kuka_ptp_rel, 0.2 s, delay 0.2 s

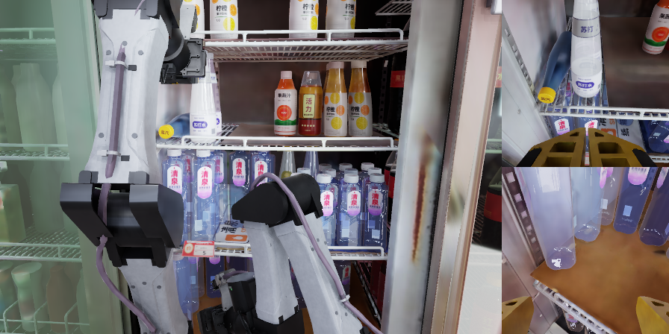R joints 47 119 18 80 13 3, 281 109 138, 77 52 -37, 56 -83 2, 70. L joints 3 72 139 -87 1 0, 206 151 668, 94 4 -34, 4 -100 0, 0. Camera -432 -16 651, 97 7 -22, 8 -100 0

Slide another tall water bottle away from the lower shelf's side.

R: PTP_REL {A1 -0.81, A2 3.12, A3 2.93, A4 0.59, A5 -2.61, A6 -0.69}
